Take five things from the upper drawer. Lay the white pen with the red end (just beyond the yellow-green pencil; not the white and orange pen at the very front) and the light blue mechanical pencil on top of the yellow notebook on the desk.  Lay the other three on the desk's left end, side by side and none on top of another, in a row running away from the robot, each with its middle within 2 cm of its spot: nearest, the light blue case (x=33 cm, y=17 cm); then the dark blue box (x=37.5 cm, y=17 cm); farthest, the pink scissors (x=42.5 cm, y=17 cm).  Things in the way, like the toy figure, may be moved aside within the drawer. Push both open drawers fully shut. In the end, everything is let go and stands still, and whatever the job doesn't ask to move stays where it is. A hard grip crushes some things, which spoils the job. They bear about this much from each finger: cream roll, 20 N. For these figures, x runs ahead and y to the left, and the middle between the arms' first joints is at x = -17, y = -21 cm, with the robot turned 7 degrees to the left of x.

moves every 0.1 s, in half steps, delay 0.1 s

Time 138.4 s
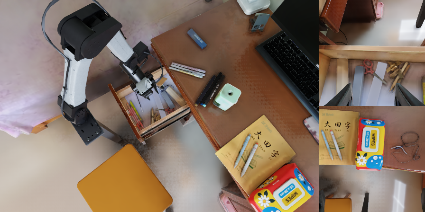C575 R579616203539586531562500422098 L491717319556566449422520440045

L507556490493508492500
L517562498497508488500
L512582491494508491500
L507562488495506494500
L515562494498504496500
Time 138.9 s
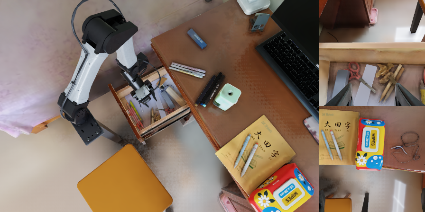C575 R579616203539586531562500422098 L489731314556560443421517441045

L526568499502504494500
L526576495
L532572491496504502500
L540564498495504504500
L539546505
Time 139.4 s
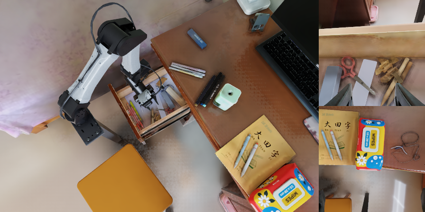C575 R579616203539586531562500422098 L493744315557559443421520442045

L540532508
L540524508
L540522508
L529520502
L522518497495502504500
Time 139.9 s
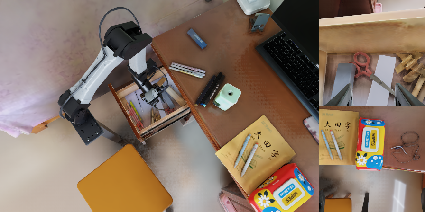C575 R579616203539586531562500422098 L500748319558559444421522442045

L519516495494502505500
L522516494496502505500
L524514495
L522516497498504503500
L523516500
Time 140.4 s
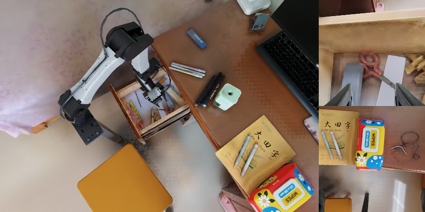C575 R579616203539586531562500422098 L503749321558559444422520441045

L516516495
L511516489
L508516486496504505500
L507516488496504505500
L507516488
